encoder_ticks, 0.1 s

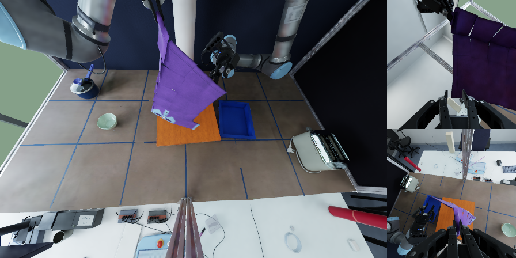R joints 68 -5 103 -145 133 32, 506 -61 691, 18 22 -96, 24 -96 -18, 12. L joints -22 -117 -117 -157 -34 32, 510 138 517, 94 -32 9, -13 -62 -78, 42. Camera 861 -1 815, -41 7 -91, 5 100 5
2824,1992,3218,397,3566,2413,12,1792,719,712,265,1660,2412,42

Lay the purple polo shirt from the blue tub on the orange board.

2824,1992,3218,397,3566,2413,0,1760,714,726,273,1615,2398,32
